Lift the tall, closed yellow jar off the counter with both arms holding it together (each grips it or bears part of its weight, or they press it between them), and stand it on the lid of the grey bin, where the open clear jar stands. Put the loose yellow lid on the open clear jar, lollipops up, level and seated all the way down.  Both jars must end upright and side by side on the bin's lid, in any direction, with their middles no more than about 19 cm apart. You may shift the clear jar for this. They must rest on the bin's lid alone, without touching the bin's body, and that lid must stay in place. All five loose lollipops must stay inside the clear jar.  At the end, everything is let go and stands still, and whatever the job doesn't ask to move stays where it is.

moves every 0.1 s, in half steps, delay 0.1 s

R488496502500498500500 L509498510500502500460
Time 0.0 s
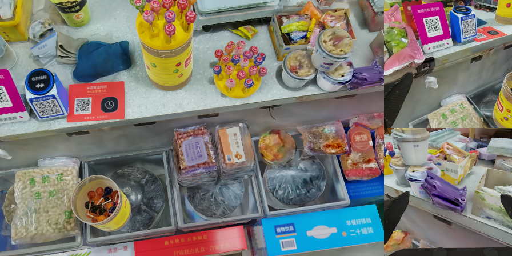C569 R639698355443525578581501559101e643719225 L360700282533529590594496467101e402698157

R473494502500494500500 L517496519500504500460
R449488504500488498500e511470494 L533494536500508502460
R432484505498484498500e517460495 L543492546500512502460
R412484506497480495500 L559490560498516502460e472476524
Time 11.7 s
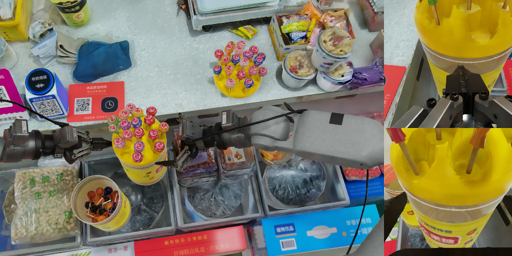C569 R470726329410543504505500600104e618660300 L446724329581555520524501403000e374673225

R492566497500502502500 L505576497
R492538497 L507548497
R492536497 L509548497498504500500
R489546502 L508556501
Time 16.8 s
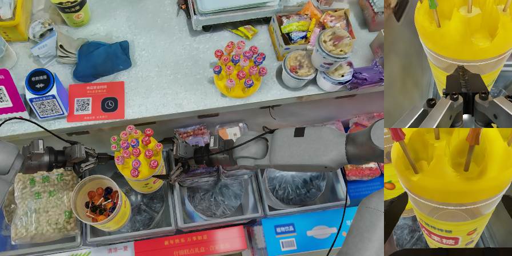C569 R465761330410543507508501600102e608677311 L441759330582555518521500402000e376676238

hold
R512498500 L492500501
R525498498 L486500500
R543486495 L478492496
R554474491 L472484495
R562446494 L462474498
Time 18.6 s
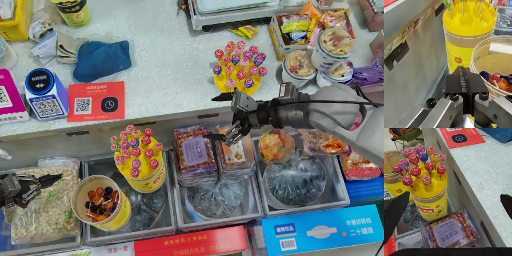C569 R505707343419555519523501597101e639660274 L408742311576545547552501415000e378687193

R570452594500514488500 L496502426505486493500
R570460594498512488500e478452509 L504510428505488495500
R571466599498514489500e472446512 L505512430503488494500e545506422
R573480599498514488500 L506510438503490494500e539494437
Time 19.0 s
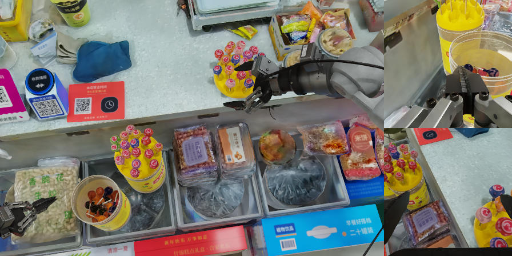C569 R518698360425561524530500595101e636654275 L407743297573539556560501420000e387694175

R574490595496512487500 L503512444501492496500
R562496581496510489500 L503510456500494498500
R553504570495510491500e467462519 L504506462502494498500
R537508549497508493500e470462511 L505504472
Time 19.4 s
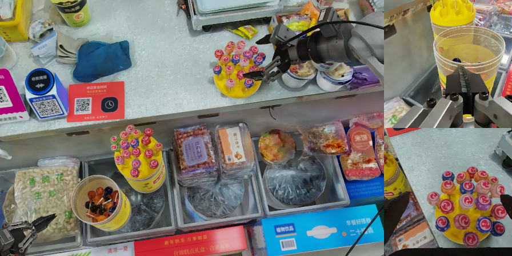C569 R531696376431568527536500593101e631647279 L407745287571537561565501424000e394693165

R529504535499506494500 L504506478500498498500e510482485
R516502517 L504504488e501480494
R505502509 L501504494
R502504502
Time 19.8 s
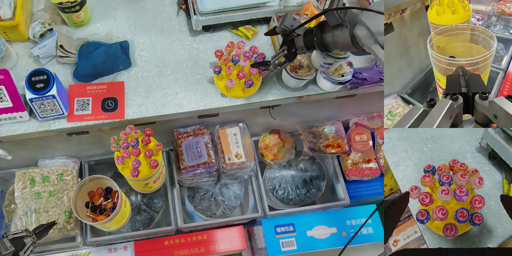C569 R536696382434570529539499592101e627642280 L407746283570536562566500425000e396691162

hold
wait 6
R491516503500500500490 L499502492500498500540
R487528504 L500504486500496498540
R488524500498498500461 L500504488500496498540
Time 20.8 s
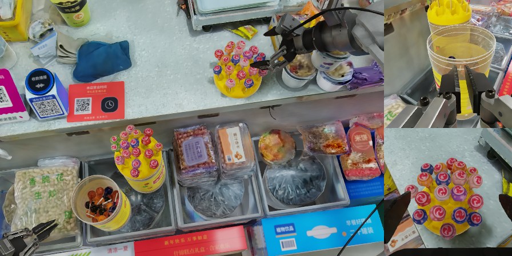C569 R535699383435570529540499592096e627642281 L407746282570535562567500425018e396691162

R488518498500498500466e487486506 L502506490500498500540
R488518502500500502477e485484504 L502504490502498500540e501480496
R492522501500500500493 L500506490500498500540e500476498
R494518501 L502506490498500500532
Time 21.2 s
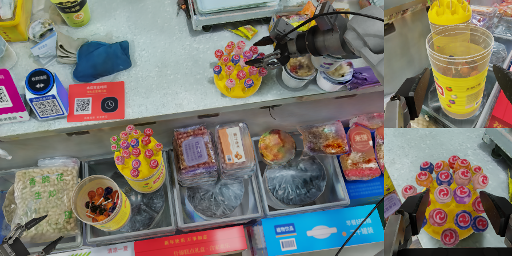C569 R533703383434570528539500592060e625641282 L407747281568535564568501427075e398690160

R492512499 L501502494500500498519
R492512499 L501502494500498498508
R492512501e487488504 L501504492
R492514501e487486504 L501504492e498480500
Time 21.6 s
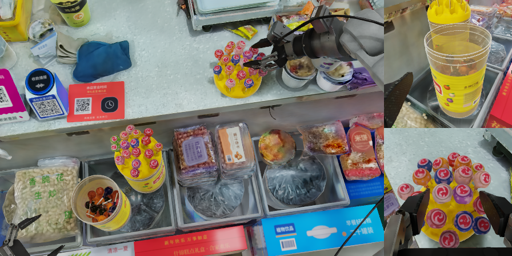C569 R532706384434570528539499592060e624641283 L408747280568534565569500427100e398688160

R496512501 L501504492e496478501
R498506500 L501504494
R496502497
R496500497
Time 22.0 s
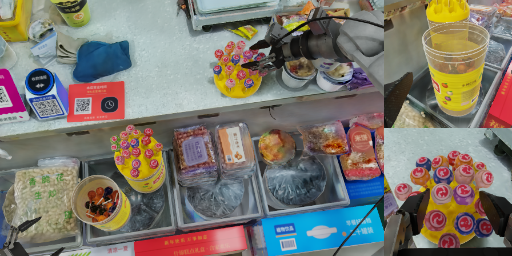C569 R532707384434570528539499592060e623640284 L408748278568534565569500427100e398686159

hold
hold
hold
hold
R500498500500500500460
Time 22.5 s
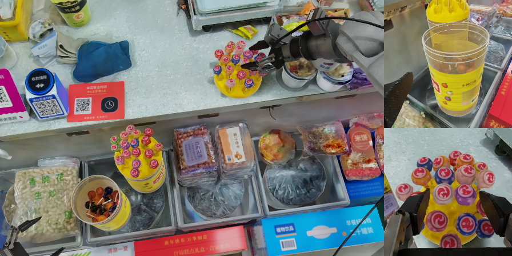C569 R531707384434570528539499592060e623640284 L408747278568534565569500427100e398686159

R500498500500500500460
R500498500500500500460
R500498500500500500460
R499486496500500500460
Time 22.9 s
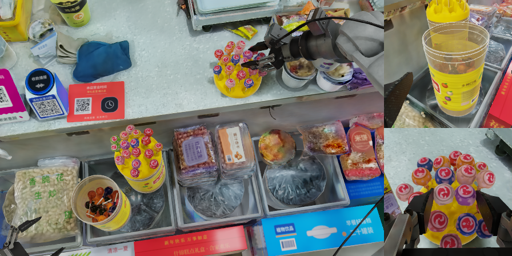C569 R531707384434570528539499592051e623639284 L408747278568534565569500427100e398686159

R495476493e491480490
R486452486e490470484
R481436479
R454442458502492500490
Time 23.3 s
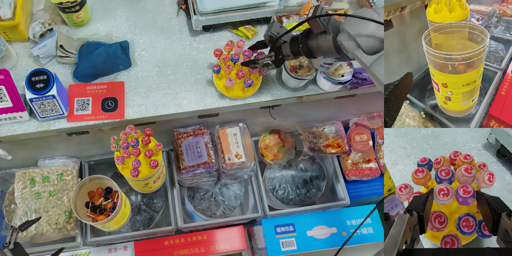C569 R530702382435570528539500592051e621636282 L408747278568534565569500427100e398686159

R429456440502486500490
R409476424500484502490
R405484422500484502490e475468494
R404492417500482500490e466464496
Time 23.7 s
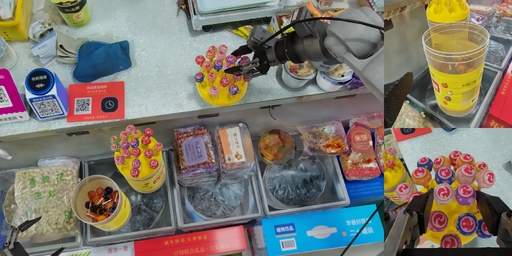C569 R516695370432570523532500595051e619631280 L408747278568534565569500427100e398686159

R408492420502482498490
R409494422500482500490
R405490422500480502490
R403492421500482502490
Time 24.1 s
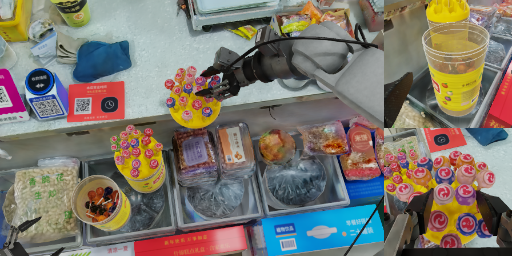C569 R497694354430570514520500598051e613625280 L408747278568534565569500427100e398686159

R405494422500482500490e452468506
R406494420502482500490e446466505
R407494424502482500490
R407494422500482500490
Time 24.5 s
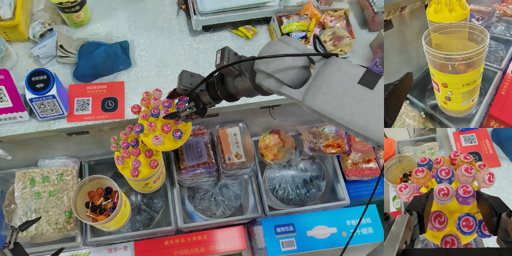C569 R478693338429570506508500600051e603620282 L408747278568534565569500427100e398686159

R407494422500484500490
R407494422502482502490
R407496422500482502490
R407498424500484502490
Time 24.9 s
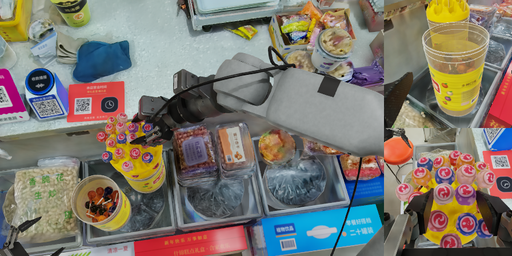C569 R460693323429570497496500600051e591616284 L408747278568534565569500427100e398686159

R405494426502484502490
R405492426500482502490
R405494426500482502490
R420526442500486502490
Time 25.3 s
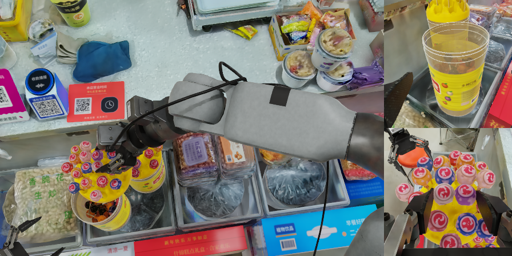C569 R439694305430570487482500598051e575615289 L408747278568534565569500427100e398686159

R433558453500488502490e447542554
R467590478500494500490e474562571
R491600492
R504592501
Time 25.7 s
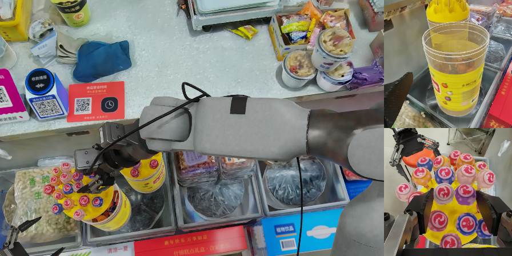C569 R431707300431570485477498597051e567621297 L408747278568534565569500427100e398686159

R506582501e502558549
R504556503e509556544
R502536500
R498510502
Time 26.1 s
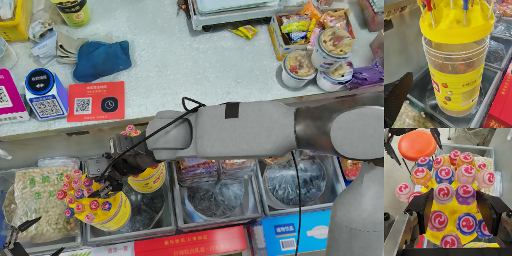C569 R432722300431571484477499597051e567630305 L408747278568534565569500427100e398686159

hold
R498496502e507508505
R498496502e507508505
R500496502
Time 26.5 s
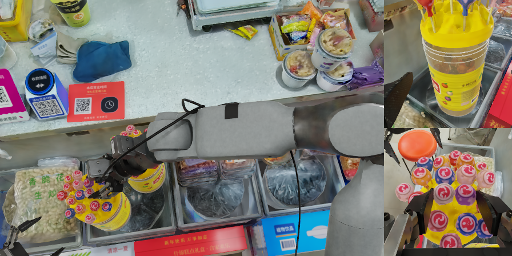C569 R432723300431570484477499597051e567632306 L408747278568534565569500427100e398686159

hold
hold
hold
hold
hold
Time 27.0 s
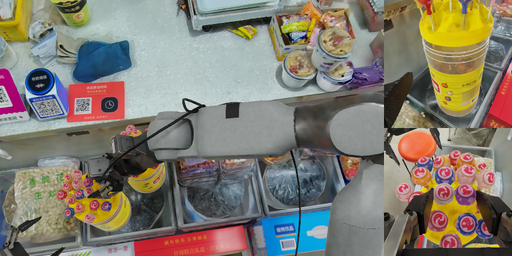C569 R431723300430570484477499597051e567633307 L408747278568534565569500427100e398686159

hold
R498504498
R496508497
R496510497e505526517
R497510495e509530520
R498504498
R498502498
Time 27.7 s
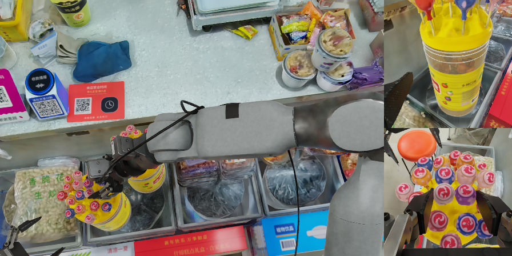C569 R431725300431570484477499597051e568637309 L408747278568534565569500427100e398686159

R500506500
R500510498e508526515
R500514498e509532518
R499514496
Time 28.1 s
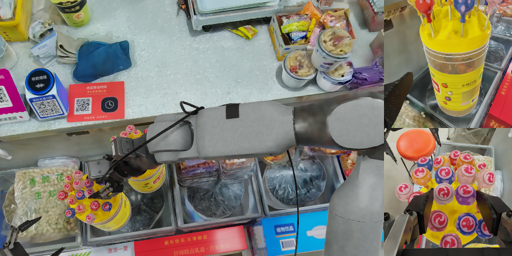C569 R431726301430570485477499597051e569639311 L408747278568534565569500427100e398686159

R501514496
R500512498
R500516498e502522511
R500516498e504526513
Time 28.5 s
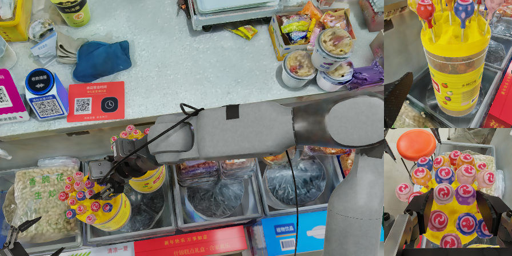C569 R431729300430570485477499597051e569643313 L408747278568534565569500427100e398686159

R501508496
R500506498
R500506498
R502506498
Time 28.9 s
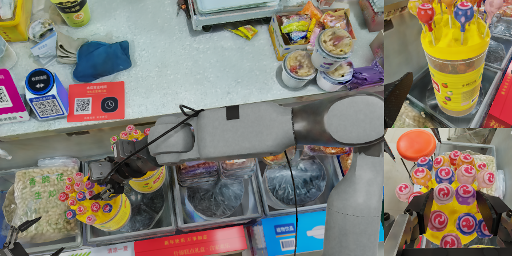C569 R431729300430570484477499597051e570645314 L408747278568534565569500427100e398686159

R502506498
R502506498
R502504498
R502504498
R502504498
R500504498
R500500500
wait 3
R500500500500500500514
R500500500500500500512
R512474502500500500510
R523448506
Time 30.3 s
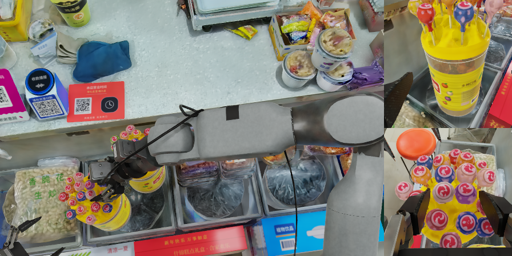C569 R432729300431570484477499597060e571644313 L408747278568534565569500427100e398686159

R546424516
R566420519
R568428517
R561440514
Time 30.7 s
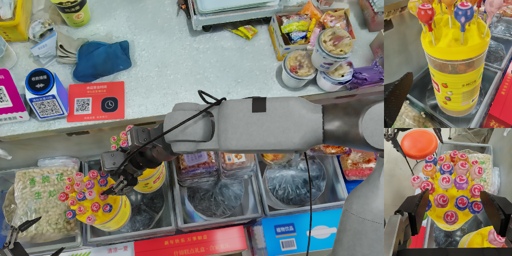C569 R442716303431570484477500597061e581639309 L408747278568534565569500427100e398686159

R533466507e533474473
R510486504e509480485
hold
R498498498
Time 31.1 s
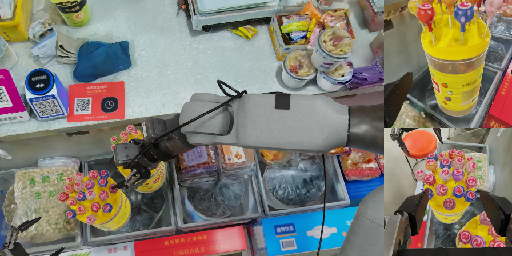C569 R448711304431570485477499597061e588635304 L408747278568534565569500427100e398686159

R496496497
R498494498
R498496500
hold
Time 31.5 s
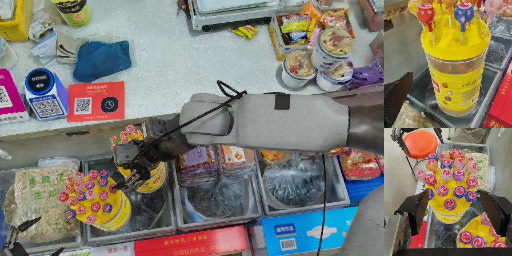C569 R448711304430570484477499597061e588635304 L408747278568534565569500427100e398686159

hold
hold
hold
hold
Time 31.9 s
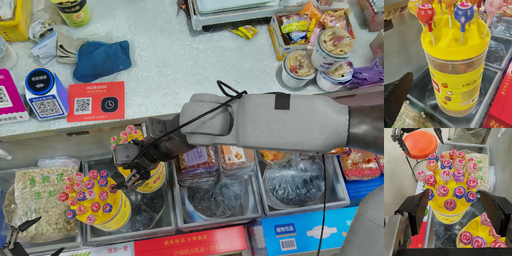C569 R448710304430570484477499597061e588635304 L408747278568534565569500427100e398686159

hold
hold
hold
hold
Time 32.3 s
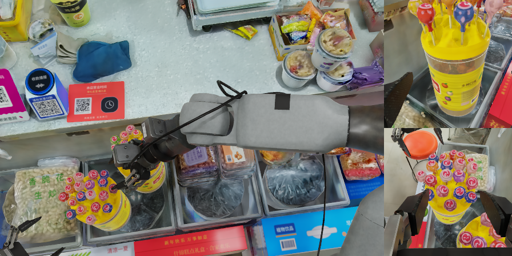C569 R448710304430570484477499597061e588635304 L408747278568534565569500427100e398686159

hold
hold
hold
hold
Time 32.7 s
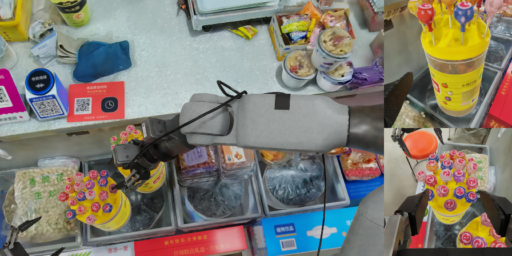C569 R448710304430570484477499597061e588635304 L408747278568534565569500427100e398686159

done
